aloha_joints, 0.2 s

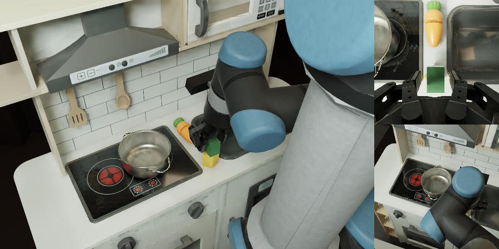R joints -200 -96 150 -157 -85 -20, 375 27 71, 26 0 -97, 1 -100 0, 46. Camera -111 376 671, 64 -37 -68, -50 -86 0
[-3.499, -1.679, 2.615, -2.746, -1.479, -0.357, 0.54]

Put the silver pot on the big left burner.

[-3.506, -1.786, 2.600, -2.624, -1.476, -0.364, 0.54]
